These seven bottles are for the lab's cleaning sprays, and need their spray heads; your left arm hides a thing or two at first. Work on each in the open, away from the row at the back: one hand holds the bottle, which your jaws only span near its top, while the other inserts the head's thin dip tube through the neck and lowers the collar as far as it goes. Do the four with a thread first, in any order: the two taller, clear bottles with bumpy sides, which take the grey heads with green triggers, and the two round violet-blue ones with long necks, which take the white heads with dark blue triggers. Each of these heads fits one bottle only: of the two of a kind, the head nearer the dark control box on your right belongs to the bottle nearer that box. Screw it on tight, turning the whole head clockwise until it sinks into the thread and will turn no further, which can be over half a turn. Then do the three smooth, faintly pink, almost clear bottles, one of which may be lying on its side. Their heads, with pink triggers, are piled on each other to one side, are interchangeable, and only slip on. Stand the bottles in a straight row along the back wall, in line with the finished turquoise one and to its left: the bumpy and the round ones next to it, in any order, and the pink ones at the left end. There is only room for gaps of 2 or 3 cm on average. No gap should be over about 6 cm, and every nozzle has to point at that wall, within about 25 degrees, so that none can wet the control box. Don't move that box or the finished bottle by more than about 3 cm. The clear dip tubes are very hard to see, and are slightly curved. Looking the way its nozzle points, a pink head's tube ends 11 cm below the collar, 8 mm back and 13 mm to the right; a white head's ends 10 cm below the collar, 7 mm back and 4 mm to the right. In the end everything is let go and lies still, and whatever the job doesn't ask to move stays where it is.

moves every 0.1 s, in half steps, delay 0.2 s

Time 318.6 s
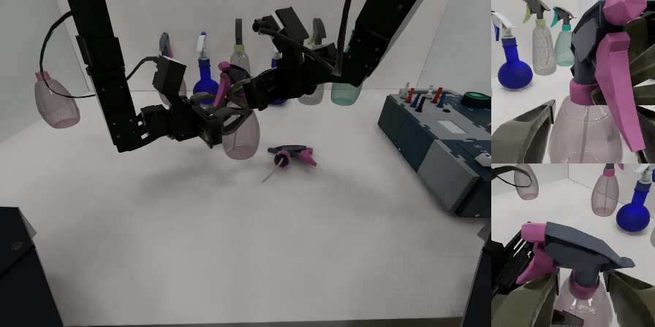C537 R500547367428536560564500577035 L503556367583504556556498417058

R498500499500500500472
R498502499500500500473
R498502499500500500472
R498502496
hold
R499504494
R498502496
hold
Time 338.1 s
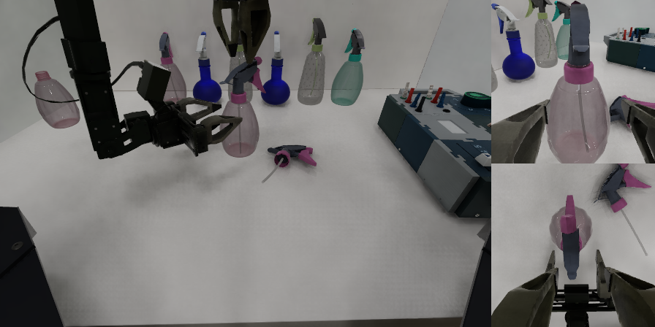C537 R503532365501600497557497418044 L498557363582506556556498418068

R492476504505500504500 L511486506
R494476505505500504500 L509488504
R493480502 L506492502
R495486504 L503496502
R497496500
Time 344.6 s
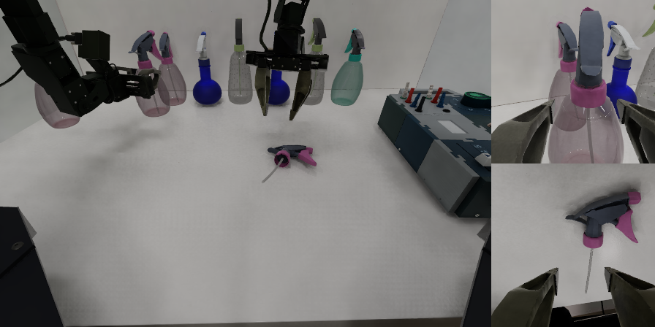C537 R521559360487591460595500468044 L442550411527503596596498473060

R516532485489498502500 L444504555498478499490
R515532484490498503500 L437504565498474499490
R515528484490498503500 L451504546498480499490
R514524485492500501500 L452506547498482499490
R512520487493502500500 L448506559498480499490
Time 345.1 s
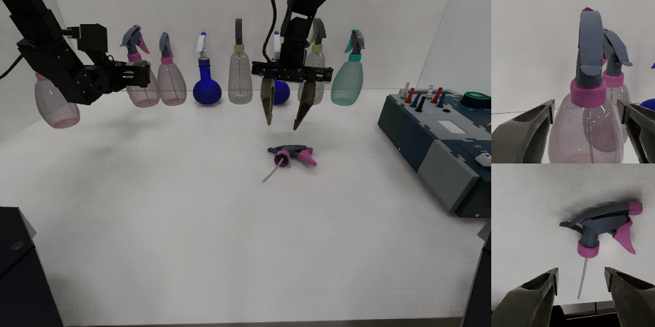C537 R523563360485589457596502471044 L433549422513504599599497487059

R509518484493502500500 L452506554500482500490
R511518486493502500500 L457506550499486502490
R511518486491502498500 L464508548499490502490
R507512490 L472508537499494502490
R505508494 L473508532
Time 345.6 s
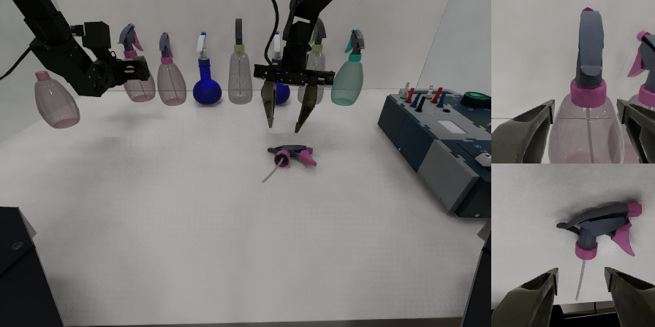C537 R524564359484588455595502470044 L427550433504504600600496496059

R502504497 L476506532
R501502496 L478506526
L480510520
L481512516
L482508511
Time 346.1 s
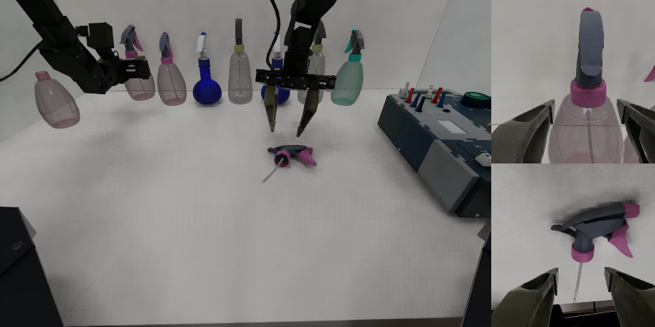C537 R524566358485587454595501469044 L425552439503505600600497497059

L481508508
L484514505
L484514505
L488514503
L486510505
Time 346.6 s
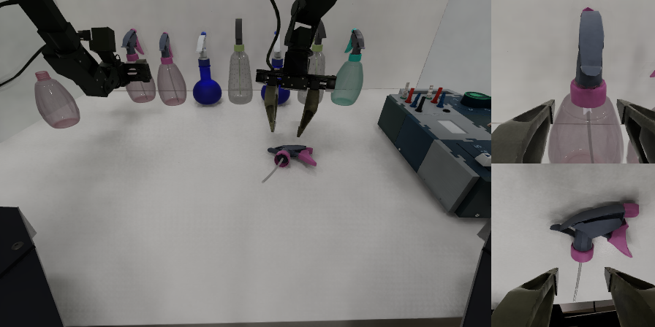C537 R525565358485587454595500469044 L425555439503505600600497497059

L488506503
L486502502
L486502502
L488502503
L488502503
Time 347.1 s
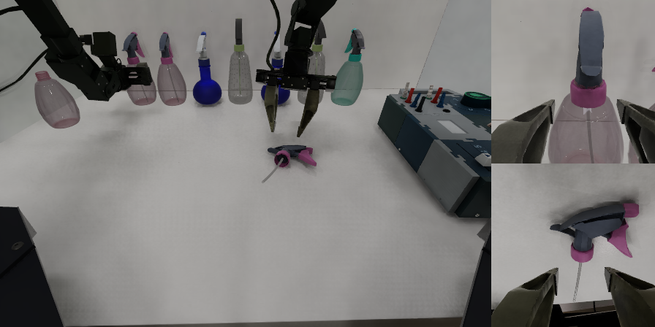C537 R525565358485587454595500469044 L425556439503505600600497497059

L489500502
L490502500
L490502500
L496502499
hold
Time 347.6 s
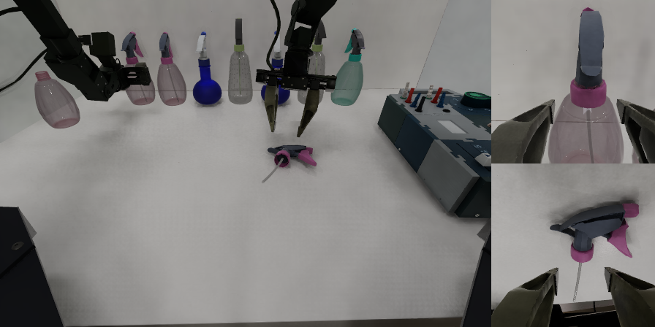C537 R525565358485587454595500469044 L423556440502504600600497498059

hold
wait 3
L498502499500500500514
L501502498500500500510
L501502498500500500508
hold
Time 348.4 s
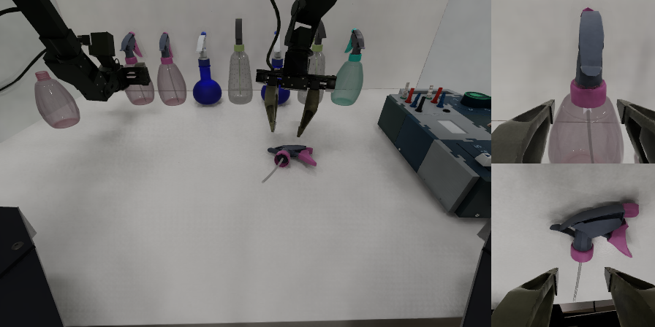C537 R525565358485587454595500469044 L423556440502504600600497498067

L504498501
L504498501
L504500501
L504498501
L504498501
L504496501
L504494501
L504490498
L504482495
L505476484
L502466474
L504464455
L500464440
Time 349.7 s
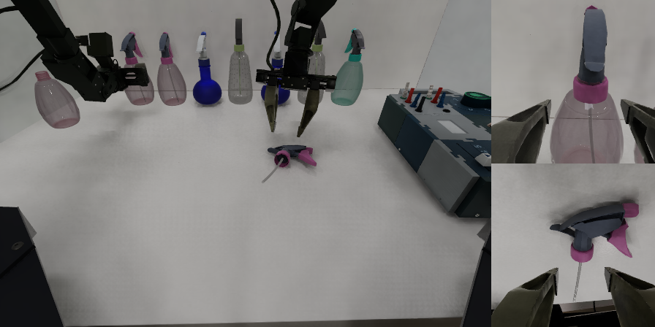C537 R525565358485587454595500469044 L423555436502505600600496499067

L490462430503498500500
L479462424504496501500
L476470442
L464472445503490502500
L456472442502488501500
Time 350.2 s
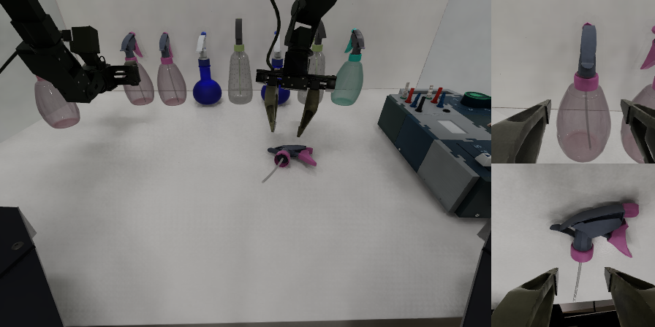C537 R525565358485587454595500469044 L421550423500504600600496500067

L450472440502486501500
L440476440503484500500
L437482438502482501500
L436486439502482501500
L434494438502480501500
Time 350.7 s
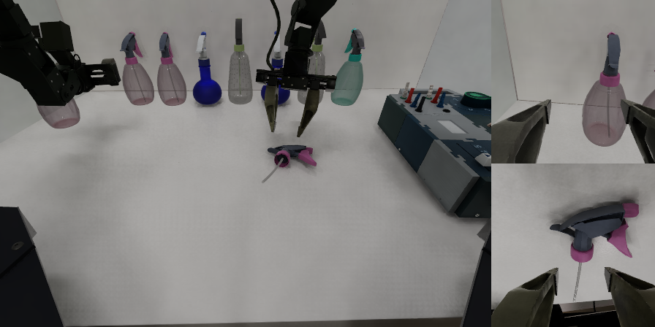C537 R525565358485587454595500469044 L409546410489503599599496511067

L434504438499480502500
L440510440498480503500
L458508456497486500500
L464514461497488500500
L469518464496490499500
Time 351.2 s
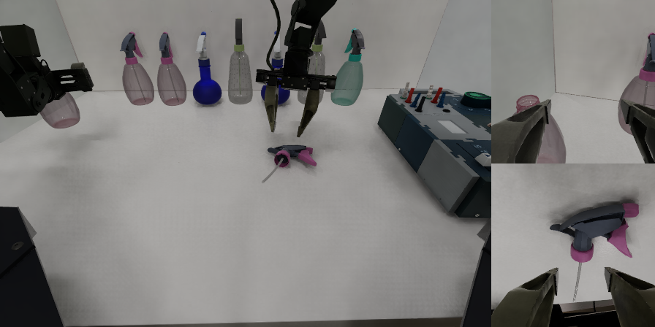C537 R525565358485587454595500469044 L397546400476502597597497524067

L468522463494490501500
L472522467494490501500
L478522469493492500500
L482520474494494498500
L488518479496496499500
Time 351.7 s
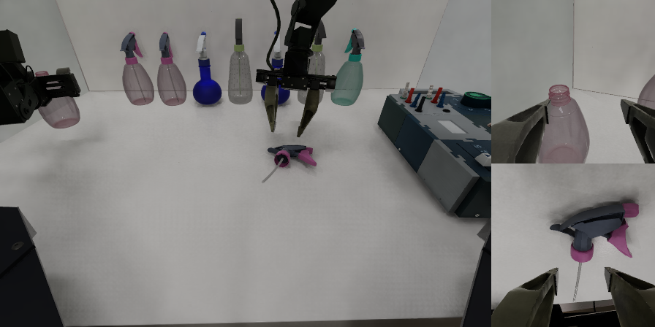C537 R525565358485587454595500469044 L392548395470502595595498530067

L489516482496496499500
L488516479496496499500
L487518478496494499500
L485518476496494499500
L490516483496496499500
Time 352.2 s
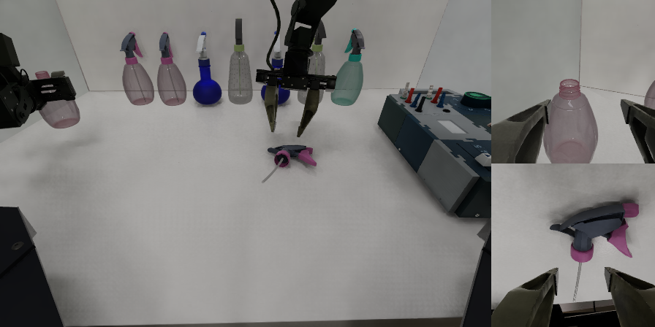C537 R525565358485587454595500469044 L390549393468502595595498532067

L494514485493498500500
L497512488494498498500
L498514486
L498508489
L498510489
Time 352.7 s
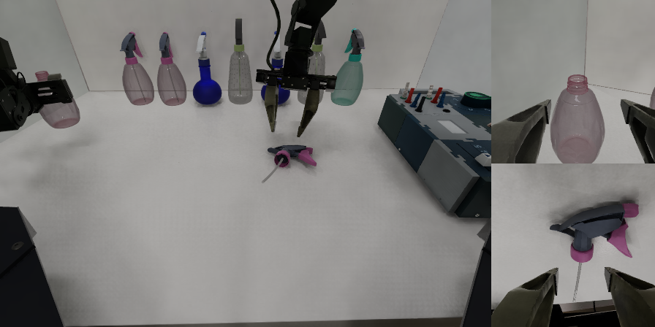C537 R525565358485587454595500469044 L389550392467503594594498533067

L499506494
L498504496
L500504497
L500504497
hold
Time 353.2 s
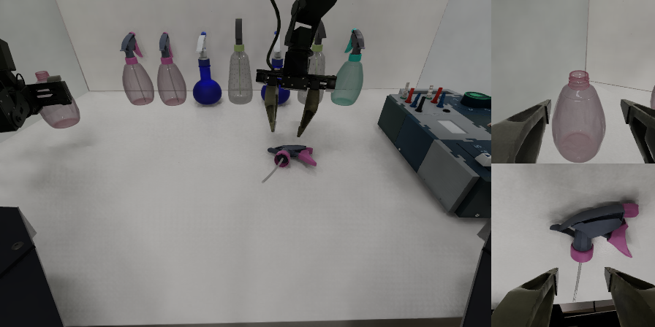C537 R525565358485587454595500469044 L388551391466505594594498534067

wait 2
R498506499503500500500 L497502508
R501512496 L495504514
R498526489504504498500 L487508530
R498538486506506499500 L481510546
R496546479504506498500 L475510556
R492550477504504498500 L476514559
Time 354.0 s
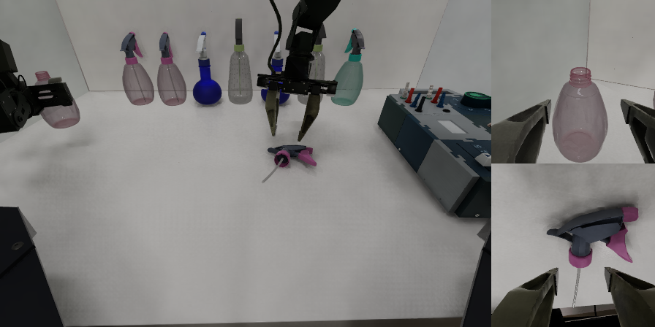C537 R525569357484588456595501467044 L387553394466506594594498534067

R491546476 L478512553
R492540477 L485508544
R493528482 L490504530
R494522485 L493500522
R495516486 L497496518
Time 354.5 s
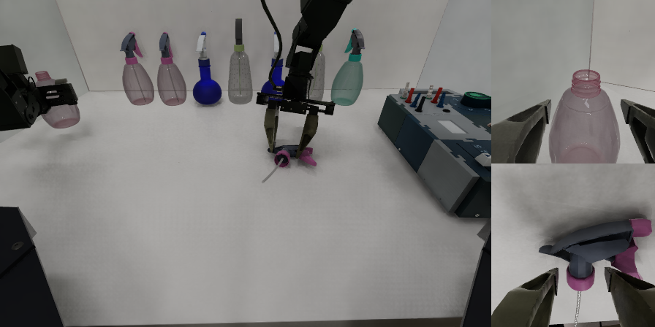C537 R524577354483590459594501465044 L383557403466506594594498534067

R497512488 L496494512
R497508490 L498494509
R497508490 L498492509
R499506492 L498492509
R498504496 L497492510
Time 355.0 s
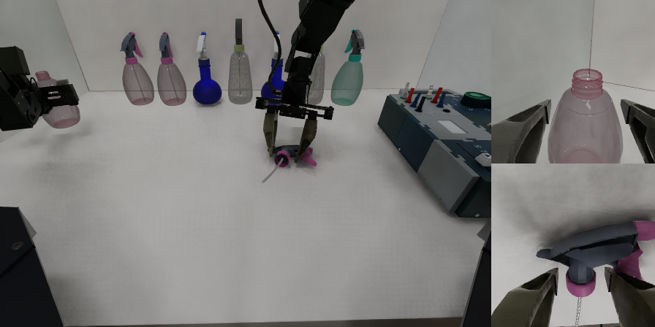C537 R524578353484590458594501465044 L383557404466506594594498534067

R498500499500500500460 L498494506503502502460
R498500499500500500460 L499496504502502501460
R500500500500500500469 L499498502502500501460
R500500500500500500473 L500498500500500500460
R500500500500500500473 L499496502500500500460
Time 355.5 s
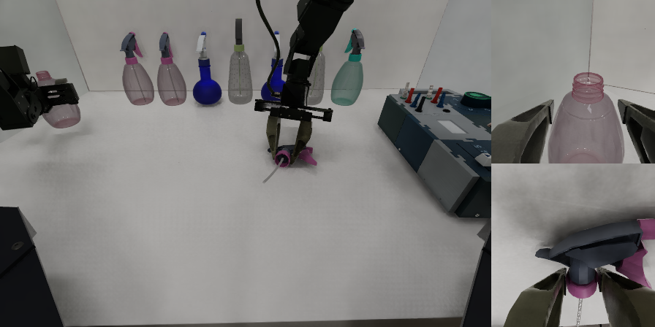C537 R524578353484589458594501466028 L382556405466505594594498534061

R500500500500502500473
R500496500 L502490501
R500490500 L502484501
R502474501 L502468501
R500458503 L500456500
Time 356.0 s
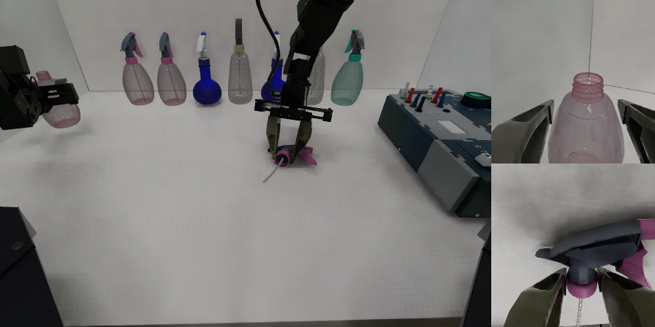C537 R524578352484589458594500465028 L382556405466505594594498534061

R498454503 L501462498
R497458508 L500472497
R498466506 L501480496
R498468506 L501484496
R499470504 L498484496
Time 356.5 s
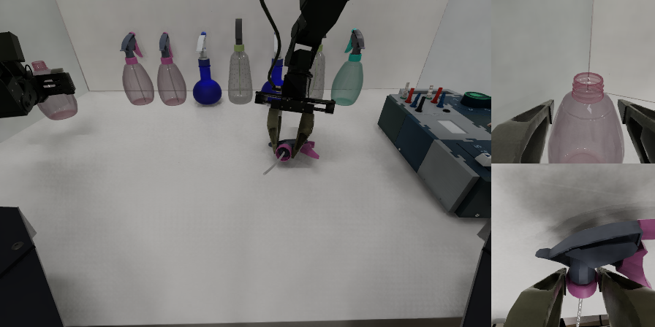C537 R524573352484589457594500465028 L382550406466505594594498534061

R498470506 L500488497
R498470506 L500492497
R497476508 L501494496
R497480508 L501492496
R498484509 L501492496
